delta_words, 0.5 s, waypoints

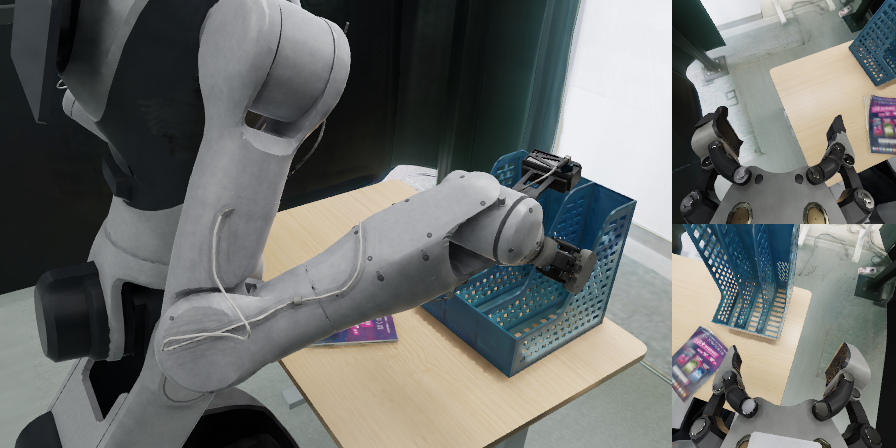R 293 471 676, 55 60 58, 73 0 -69, 121. L -109 444 1364, 81 57 13, 16 -1 -99, 121. Camera 762, 0 52 85, 100 0 0

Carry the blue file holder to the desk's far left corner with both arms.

R left 3 down 26 away 7 tipnear 1 cw 2 tipleft 1 close 14 L right 76 down 6 near 25 tipnear 1 ccw 7 tipleft 4 close 19
